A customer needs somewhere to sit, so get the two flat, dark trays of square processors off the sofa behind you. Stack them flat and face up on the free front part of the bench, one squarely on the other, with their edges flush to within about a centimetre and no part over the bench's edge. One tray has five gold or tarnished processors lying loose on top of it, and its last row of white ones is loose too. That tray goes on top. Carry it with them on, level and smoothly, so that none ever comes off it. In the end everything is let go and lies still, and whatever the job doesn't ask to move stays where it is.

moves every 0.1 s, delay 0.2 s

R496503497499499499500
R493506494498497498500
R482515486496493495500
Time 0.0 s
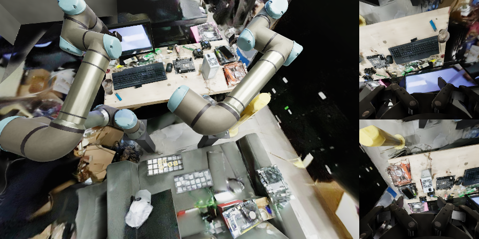C567 R592645432498588547400499497087 L409642430500587549400500500088

R476522479494490493500
R463532469491484490500
R458537463490481488500
R451543457489477488500
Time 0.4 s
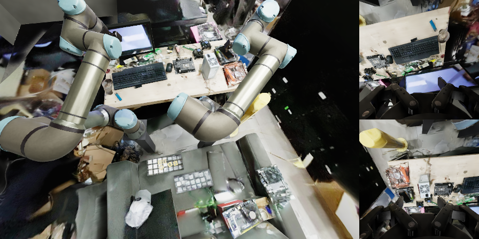C567 R586651427500591541401505488087 L409642430500587549400500500088

R451544456489475488500
R451545454489472489500
R452545454489471489500
R453546452490470490500
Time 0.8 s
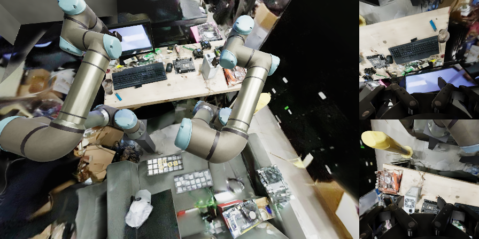C567 R569666412503596529410515459087 L409642430500587549400500500088

R454546452490468491500
R455546451491466492500 L502504498499500500500
R455546452491466492500 L504509496497500500500
R456546450491465493500 L510521490493500500500
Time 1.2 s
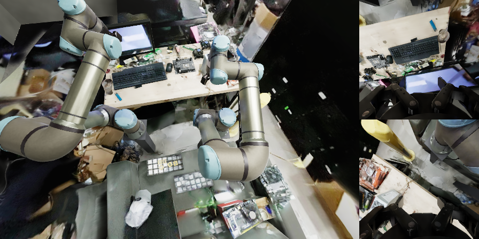C567 R551683395506598518435517426087 L409642430500587549400500500088

R457546449491465493500 L514530486490499501500
R460544446491464494500 L521544479486499502495
R461544445491464494500 L524550475484499503495
R464543443491464495500 L526556471482499504492
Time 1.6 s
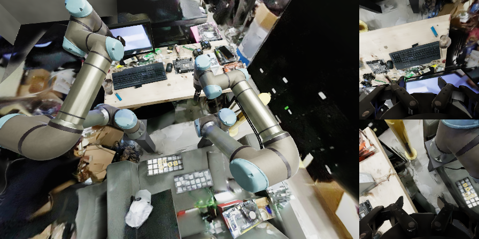C567 R536699377509599510474512404087 L413650426499591541400499499088

R465543441491465495500 L527556469481499505500
R467542439492466495500 L527558468481499506494
R468542439492466495500 L527557467481499507500
R469542438492467496500 L527556466481499509494
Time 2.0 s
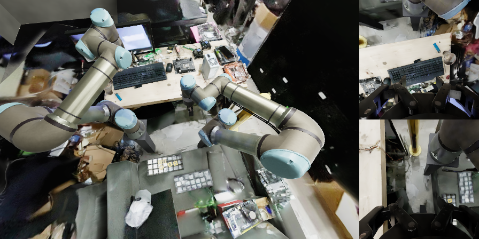C567 R522715357512599504518501402087 L422669415493598520400494499079

R469542438492468497500 L527555465481499510500
R470543437492470498500 L527555464482499512494
R471543438493470498500 L527554464483499512500
R471543438494472499500 L527553463483499514493
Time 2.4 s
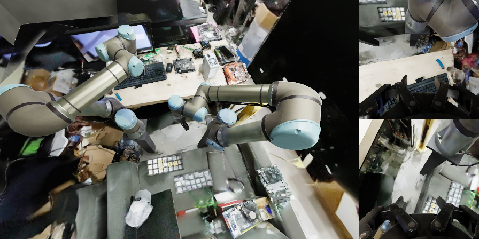C567 R511730334516599500556490418087 L431689403482598496402482500073

R471543438495472499500 L526552462484499514500
R472543438495474500500 L525551459485498516493
R471543438495473501500 L525550458486498516500
R471542438496474503500 L524549456487498518494
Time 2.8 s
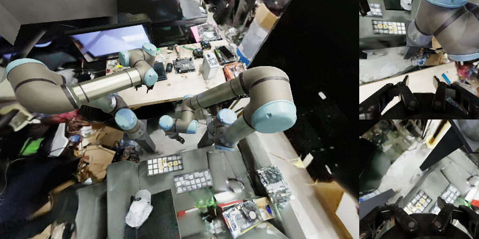C567 R500745312518598498581484443087 L441708390466591476406466504066

R469541437497474504500 L523549456488498519500
R469540437498475506500 L522548455489497520493
R468540437498475506500 L521548454490497520500
R471543438498477507500 L521547454492496520492
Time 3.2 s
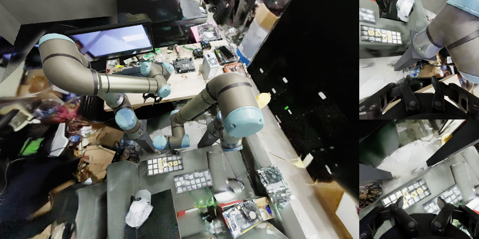C567 R489760290515599499595486473087 L449726374448577462416447508060

R471545439498478507500 L520548455494497520500
R477552444499481507500 L519548457495495519493
R480556449499483507500 L518548457495495518500
R489557464500489505500 L514541463496494516495
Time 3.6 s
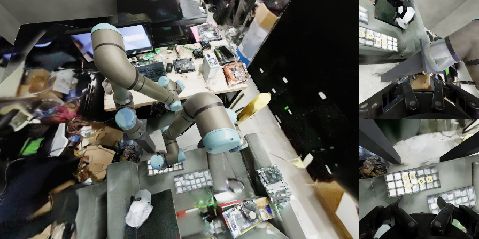C567 R479776268506600500600494502087 L457743358433558453431429511052

R494554475500493503500 L511535469497495513500
R499539488500497501500 L507523480499496509500
R501528493 L505516486499497506500
R501512498 L502507494500499503500
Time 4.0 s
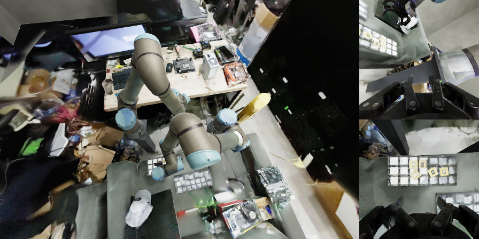C567 R474795255500600500599500515087 L462757345428542446444418510047

R501506499 L501503497
hold
hold
hold
